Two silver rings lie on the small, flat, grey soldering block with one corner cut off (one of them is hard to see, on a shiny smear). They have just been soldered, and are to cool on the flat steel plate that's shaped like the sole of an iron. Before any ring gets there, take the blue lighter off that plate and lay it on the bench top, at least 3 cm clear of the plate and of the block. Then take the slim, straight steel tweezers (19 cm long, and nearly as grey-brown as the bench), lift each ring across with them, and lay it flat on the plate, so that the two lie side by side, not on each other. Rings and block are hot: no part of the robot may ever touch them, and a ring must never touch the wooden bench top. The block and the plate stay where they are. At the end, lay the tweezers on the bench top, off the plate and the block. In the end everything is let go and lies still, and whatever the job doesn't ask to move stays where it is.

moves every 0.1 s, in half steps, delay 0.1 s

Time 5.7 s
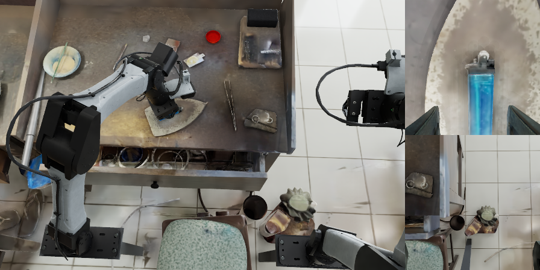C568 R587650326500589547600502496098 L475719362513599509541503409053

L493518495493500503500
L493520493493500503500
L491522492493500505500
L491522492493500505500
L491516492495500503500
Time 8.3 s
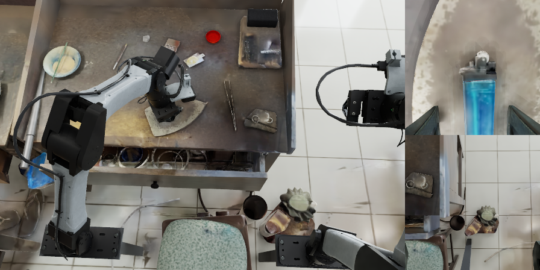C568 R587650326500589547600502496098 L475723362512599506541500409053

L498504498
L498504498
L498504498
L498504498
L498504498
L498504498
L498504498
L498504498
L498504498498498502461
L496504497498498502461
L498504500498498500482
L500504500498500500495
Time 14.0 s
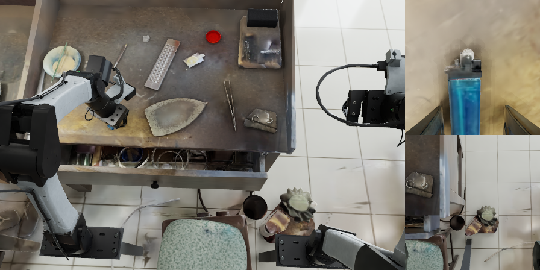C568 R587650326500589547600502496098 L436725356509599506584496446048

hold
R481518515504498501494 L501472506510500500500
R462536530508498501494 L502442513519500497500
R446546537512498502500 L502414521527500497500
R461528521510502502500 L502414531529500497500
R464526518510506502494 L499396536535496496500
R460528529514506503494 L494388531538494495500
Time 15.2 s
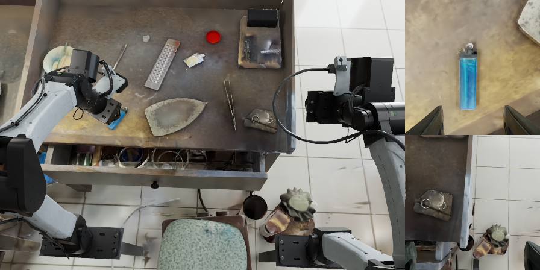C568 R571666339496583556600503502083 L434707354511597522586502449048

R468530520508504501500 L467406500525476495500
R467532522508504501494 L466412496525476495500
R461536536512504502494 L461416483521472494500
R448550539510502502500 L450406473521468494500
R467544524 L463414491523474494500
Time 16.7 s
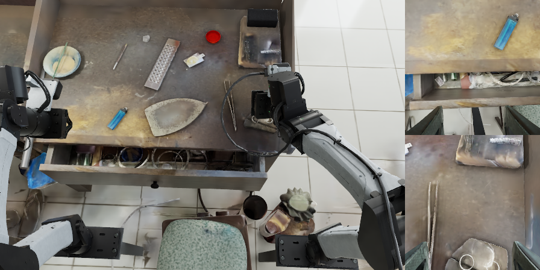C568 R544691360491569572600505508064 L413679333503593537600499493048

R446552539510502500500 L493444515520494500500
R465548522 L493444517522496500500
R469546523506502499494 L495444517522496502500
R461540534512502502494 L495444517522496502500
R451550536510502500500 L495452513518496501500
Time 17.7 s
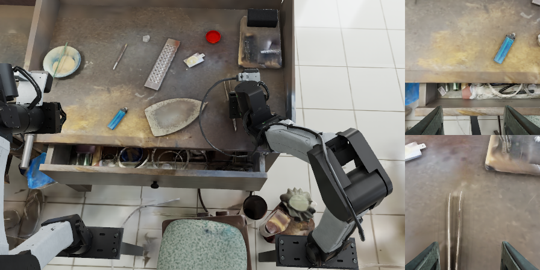C568 R529710371489561578599504511049 L412672335503589546600499496048

R468496529511502504500
R475490528511502504500
R475490528509502504500
R475492526509502504500
R475490526509502504500
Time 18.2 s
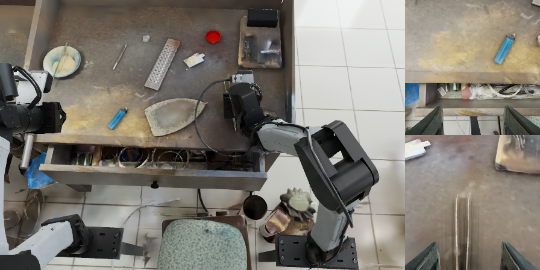C568 R525713373489559580599503511049 L412672335503589546600499496048

R475490524509502504500
R480488523509502504500
R482484521508502503500
R485482517508502503500
R485482517508502503500
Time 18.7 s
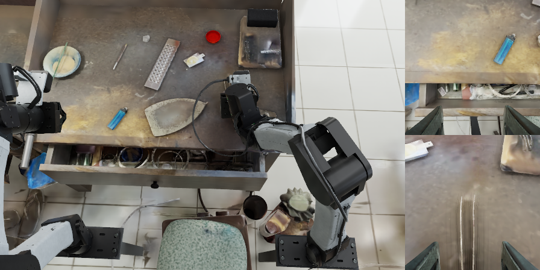C568 R524715374489558581599503512049 L412671335503589546600499496048

R485484516508502503500
R485484516508502503500
R490486512506502503500
R494490509
R497496506
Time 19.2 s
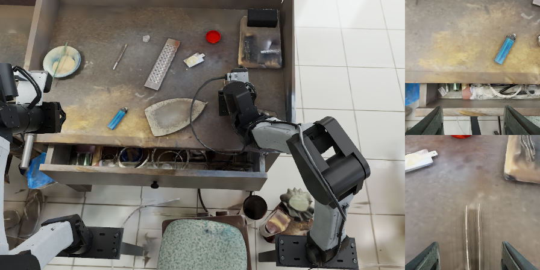C568 R522713376488556582599504511049 L412671335502589546600499497048

hold
hold
hold
hold
hold
R501518494494498497489
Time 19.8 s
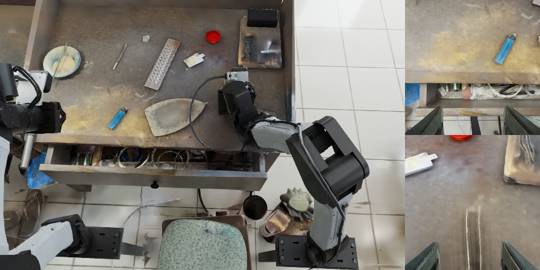C568 R522713377489555583599504511049 L412671335502589546600499497048

R500536490491498494489
R500534490491498494495
R502536488491498494500
R504532491491498494500
R504530491491498496500
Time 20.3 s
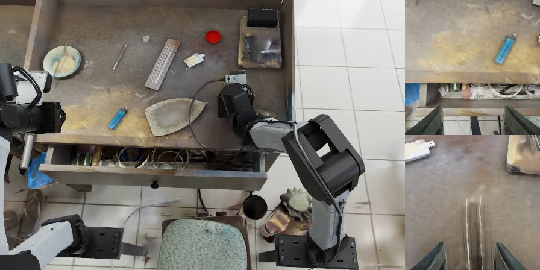C568 R522717376489558581599503511038 L412671335502589546600499497048

R504530491491498496500
R504528491492498497500
R504528491492498497500
R504524491492498497500
R504520491492498497500
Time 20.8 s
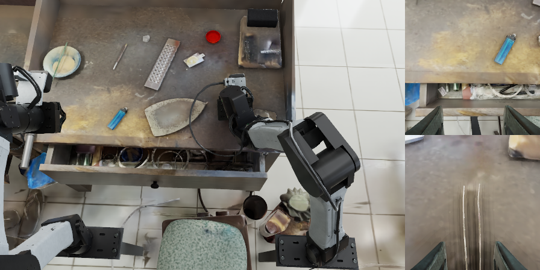C568 R522722375491561579599501511038 L412671335502589546600499497048

R504522491492498497500
R504526491492498497500
R504528491492498497500
R503520492492498497500
R503512492
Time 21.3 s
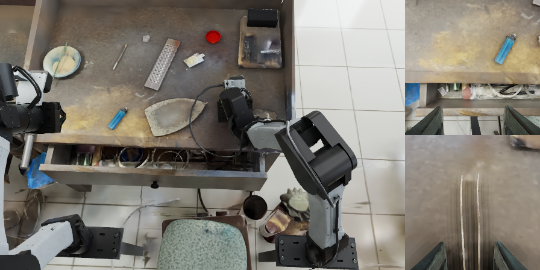C568 R523724374491562578599500511038 L412671335502589546600499497048

R501510494
R501510494
R501510494
R503510492
R503508494
R501508494
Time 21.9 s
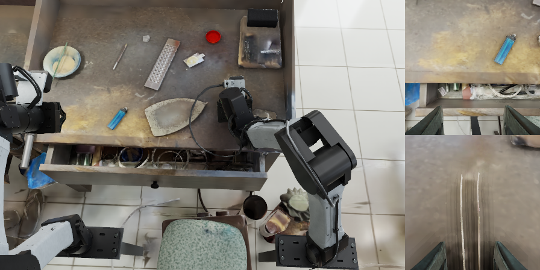C568 R523725374492563577599500511038 L412671335502589546600499497048

R501508494
R501508494
R503508494
R503508494
R503508494
R503508494498500500468
R503506494498500500468
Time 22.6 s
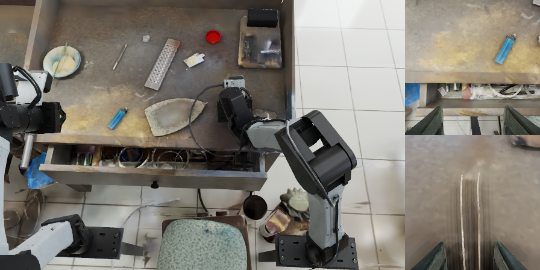C568 R522725374491563577599501511029 L412671335502589546600499497048

R509508496498502498488
R509506496
R509506496
R507506495
R504460503506502501500
R498412510513502505500
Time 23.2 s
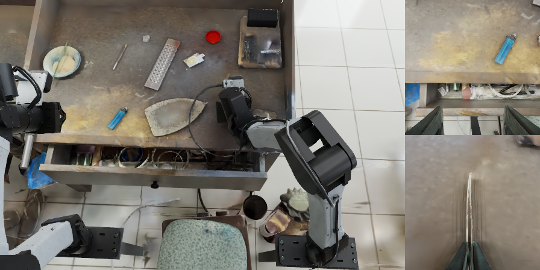C568 R522725374490564577599501512004 L412671335502589546600499497048

R500368510508498499500
R496332520507496497500
R483336538518496503500
R470356551530496514500
R484390532518488499500
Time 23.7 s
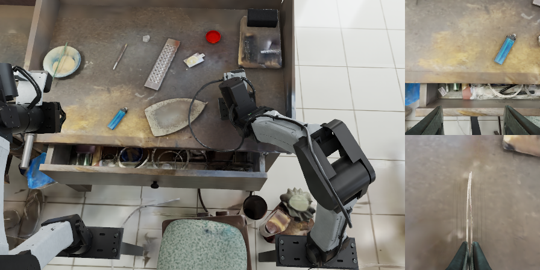C568 R524714371494570571599495514004 L412671335502589546600499497048

R497406516507480483500
R499390518508474477500
R495376526514468478500
R499380526515466476500
R502394521513464474500
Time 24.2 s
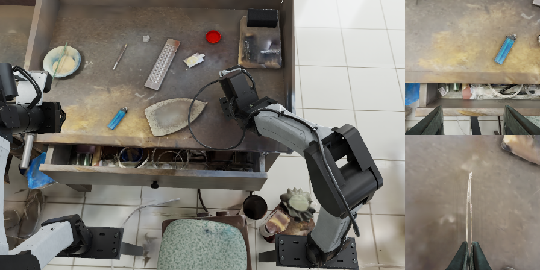C568 R526710367499578563594479528004 L412671335502589546600499497048

R503404519511464474500
R503406519511464474500
R503406519511464474500
R505406519513464474500
R507406520513466474500
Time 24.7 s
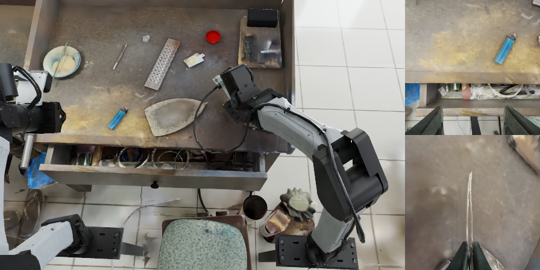C568 R530707363504584554577463552004 L412671335502589546600499497048

R509408520513466472500
R511410520514466470500
R511412520514466470500
R511412518512466470500
R511412518512466470500
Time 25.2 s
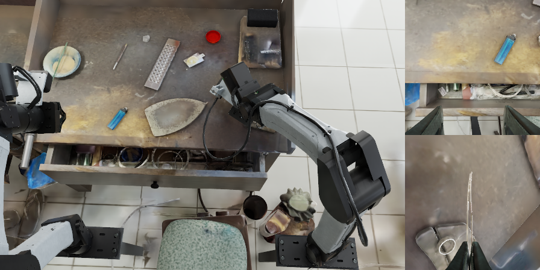C568 R534704359513587548552453571004 L412671335502589546600499497048

R509414518512464470500
R507416518512464470500
R507416516512464470500
R507416516512464470500
R506418513512464470500
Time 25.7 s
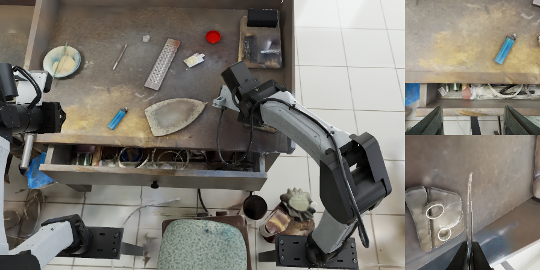C568 R540702355524587544523451584004 L412671335502589546600499497048

R504418513512464468500
R502420511510464467500
R502422509510464467500
R504424511510464469500
R504424509510462469500
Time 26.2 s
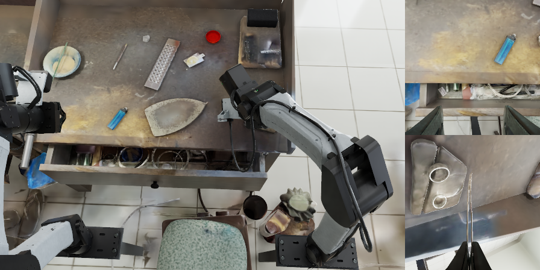C568 R545699352535583544492456590004 L412671335502589546600499497048

R508430503506462467500
R511438498503464464500
R513448494501464462500
R516452493501464462500
R516456493499464461500
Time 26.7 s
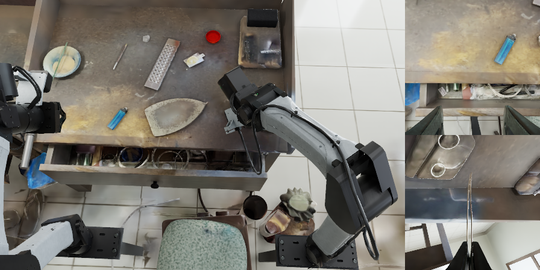C568 R548695351543576548463467587004 L412671335502589546600499497048

R514458492497464461500
R511474494495468462500
R509486496492470464500
R504484501496478475500
R499488508501486484500
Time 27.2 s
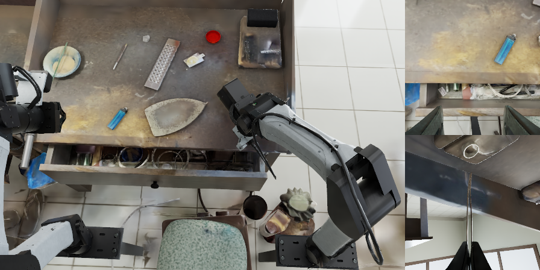C568 R552696347552570549440489579004 L412671335502589546600499497048

R494492513504492491500
R490498512503494494500
R490504512503496494500
R488504512503496496500
R488502512503496496500
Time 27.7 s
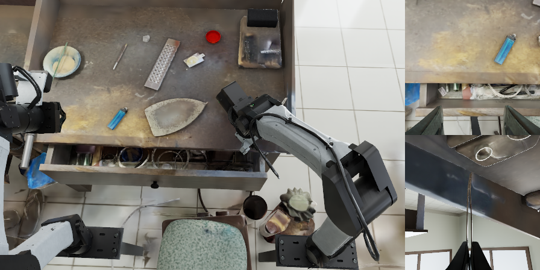C568 R553698346555569547437497577004 L412671335502589546600499497048

R487502514
R487498514504498499500
R487494514506498499500
R487488514508498501500
R487482516510498502500
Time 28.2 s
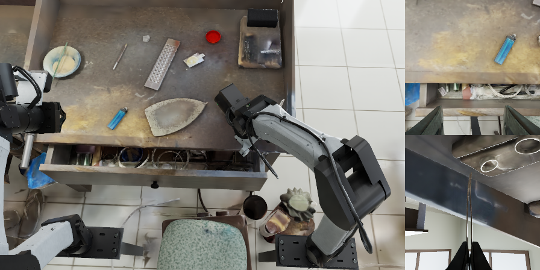C568 R553701346556569545436501577004 L412671335502589546600499497048

R487482516510498502500
R487482516512498502500
R487482514510498502500
R490484512508498503500
R492486511506498503500
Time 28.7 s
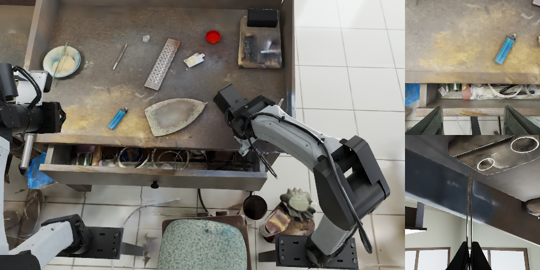C568 R552701347556568547436500577004 L412671335502589546600499497048

R494488509506500503500
R495488507
R497492504
R498494502
hold
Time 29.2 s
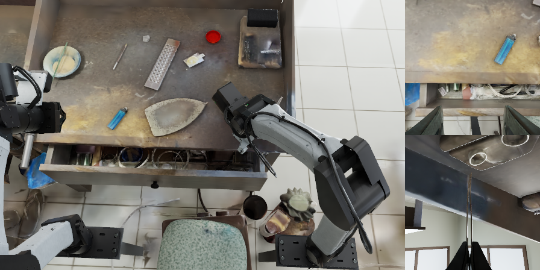C568 R551699348556567548436498576004 L412671335502589546600499497048

hold
R501502504
R503506507498502500500
R505508507
R506512509496504499507
R511522508494504497507
R509522506494504497500
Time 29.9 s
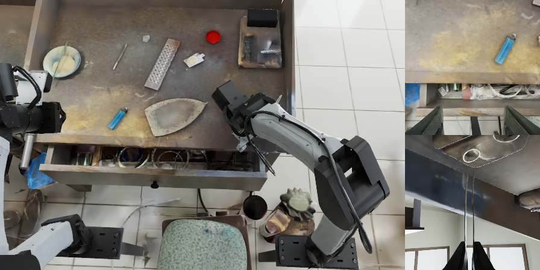C568 R551698349555567549436497576009 L412671335502589546600499497048

R510520502494502497500
R510516502494502497500
R510514502
R510514502
R510514502
R510514502
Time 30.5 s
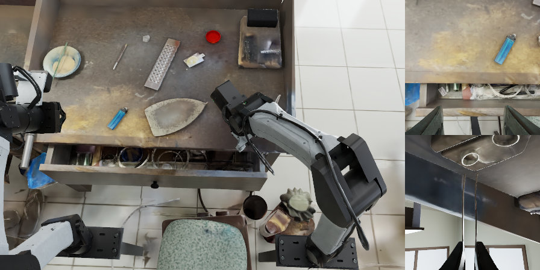C568 R550700350556567549436498576011 L412671335502589546600499497048

R508508501
R504504501
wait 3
R500502498
R498504498
R499510496498500500500
R501514496496500497500
R501518496
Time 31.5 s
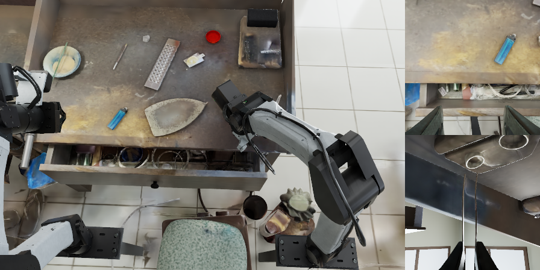C568 R552701350557568547436500577011 L412671335502589546600499497048

R501518496494500497500
R501518496
R501520496494500497500
R501514496
R499508496
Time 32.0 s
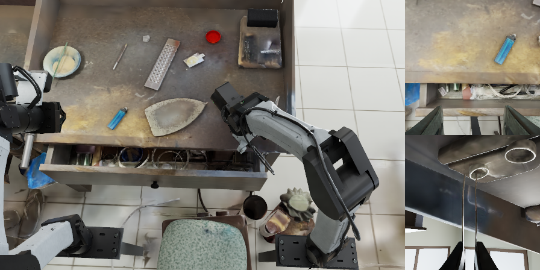C568 R552705349558568545436504577011 L412671335502589546600499497048

R498502498
hold
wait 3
R498502498500500500495
R498502498500500500495
R498502498500500500495
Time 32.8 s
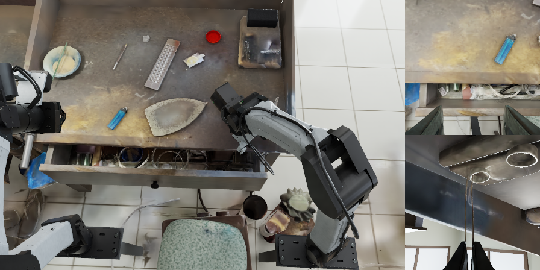C568 R552705349559568544436505577006 L412671335502589546600499497048

R498502498500500502495
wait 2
R498502498500500500507
R498488498504500503500
R500472500509500508500
R500458500513500508500
R498444502516500511500
R500450500515500509500
R502466500509500506500
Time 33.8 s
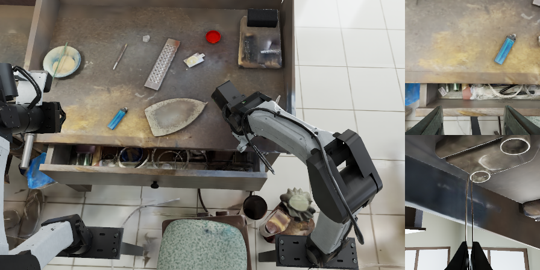C568 R551701350557568547436500577005 L412671335502589546600499497048

R502478498506500503500
R502482498506500503500
R502482498506500503500
R502482498
R502484498
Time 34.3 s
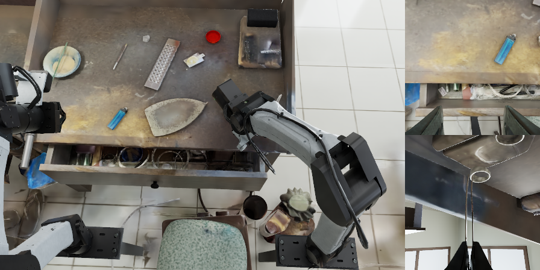C568 R551699350556568548436498577005 L412671335502589546600499497048

R502492498
hold
R502504498
R502504498
hold
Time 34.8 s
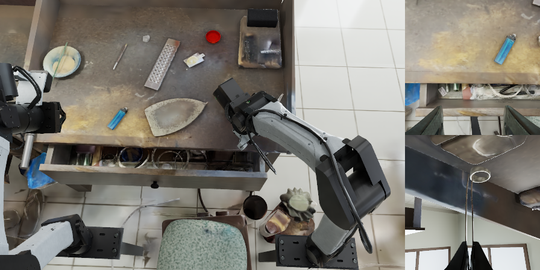C568 R551698350555568549436496577005 L412671335502589546600499497048

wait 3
R482476501506496503500
R465454502511494508500
R440454505511488506500
R415460511509484506500
R421472512506486503500
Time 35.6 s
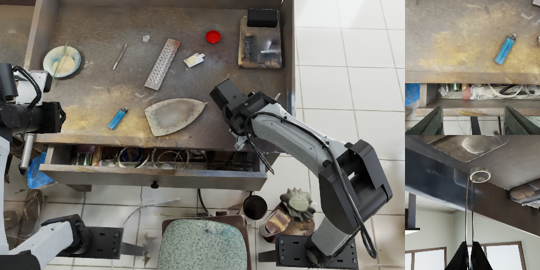C568 R546694350551567554433492574005 L412671335502589546600499497048

R421486512502486500500
R416500513499486496500
R423504510497486495500
R419504511499486496500
R415502511499484496500
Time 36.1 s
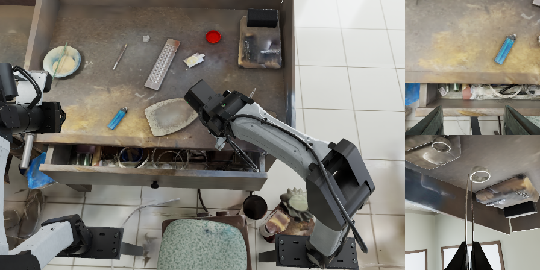C568 R531690351544567560425490565005 L412671335502589546600499497048

R423504510499486496500
R421506508499484494500
R417508509497484493500
R425508509497484493500
R421512508497484493500
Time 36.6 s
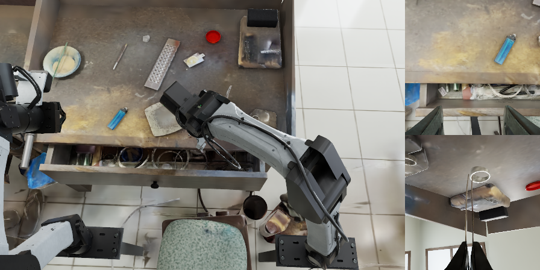C568 R515689353537567565419489558005 L412671335502589546600499497048

R417514509498482491500
R425516509497484493500
R424520504496482491500
R420520506496482491500
R428520505497484493500
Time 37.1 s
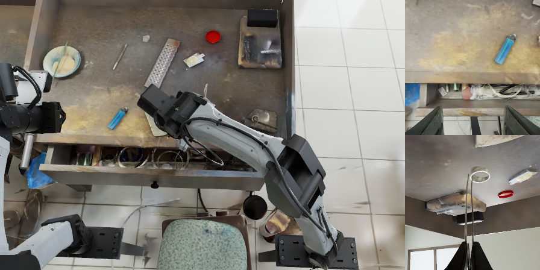C568 R501690354531566568414490549005 L412671335502589546600499497048

R424524502495482493500
R418524503496480491500
R428524503495484493500
R429538499494482491500
R433544500492484488500
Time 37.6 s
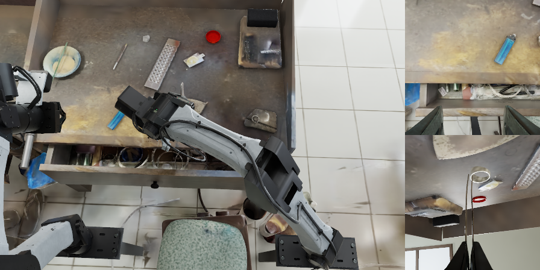C568 R487691356525566571409491540005 L412671335502589546600499497048

R445542498492486490500
R462552495492490488500
R477554494492492488500
R482556497492494488500
R487556495492496488500
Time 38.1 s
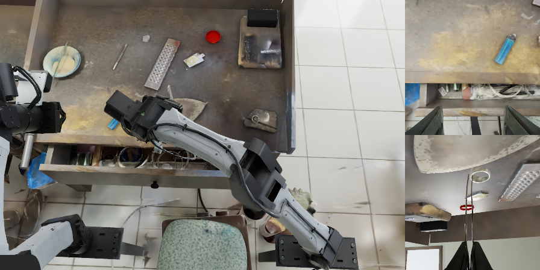C568 R480696356524566571407496535005 L412671335502589546600499497048

R487550494492496490500
R489544494494496491500
R489540494493496493500
R489540494493496493500
R489544492494496491500
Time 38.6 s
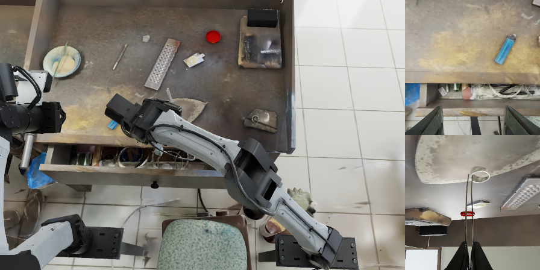C568 R480701356526567570406500535005 L412671335502589546600499497048

R491544494494496491500
R491538494493496493500
R491532492495496493500
R491530492495498493500
R491530492495498493500
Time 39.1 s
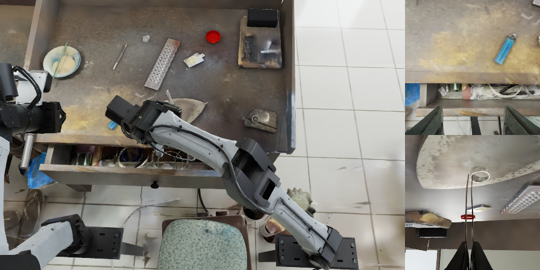C568 R480703356527567569406501535005 L412671335502589546600499497048

R489528494495498495500
R489526494497498495500
R491522494
R494512497
R498506498
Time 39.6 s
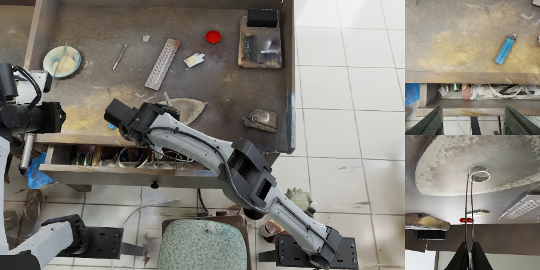C568 R479705356527567569406504534005 L412671335502589546600499497048

R500506498
R500506498
R500506498
R500506500
R500506500
R500506498
R500506498
R500506498
R500506498
R500504498498500500514
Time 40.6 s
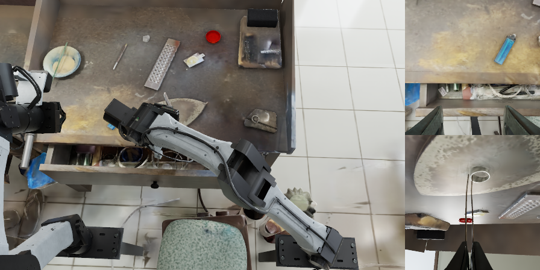C568 R479705356527567569406504534005 L412671335502589546600499497048

R500504500498500500505
R500498500
R500486502
R499482504
R499482504
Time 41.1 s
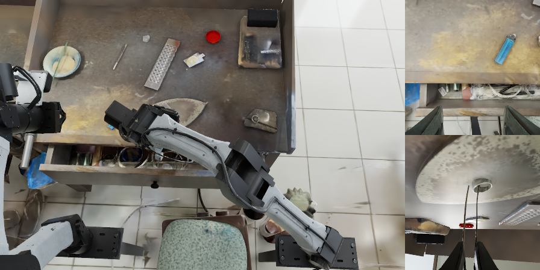C568 R479708355528569567406506533011 L412671335502589546600499497048

R499482504
R499482504
R499484504
R499486504
R500486502
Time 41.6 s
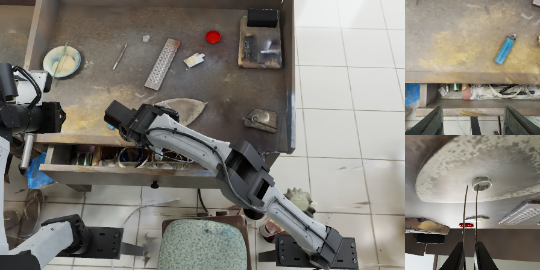C568 R479708355528569567406506533011 L412671335502589546600499497048

R502486502
R502490502
R502490502
R502490502
R502490502
R502490502
R502490502
R502490502
R502492502
R502492500
R502492500
R502494500
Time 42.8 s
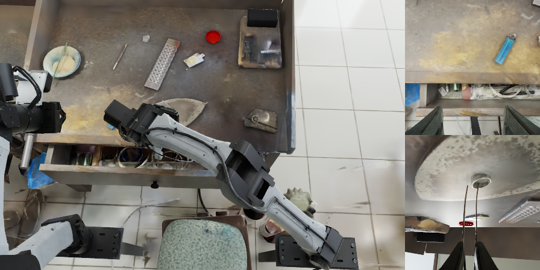C568 R479707355528568568406505534011 L412671335502589546600499497048

hold
hold
hold
R500476500503500505500
R500448500506500511500
R520426500508504514500
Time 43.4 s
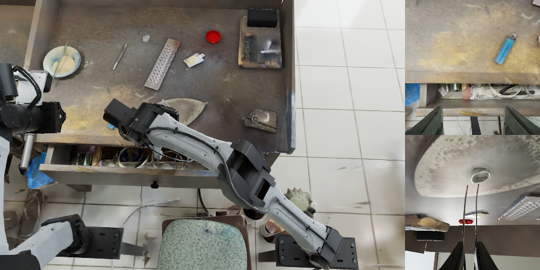C568 R479705355527568568406503534011 L412671335502589546600499497048

R536420501509506516500
R559452501508512512500
R579488502503518507500
R595518505500522502500
R568526508500518500500
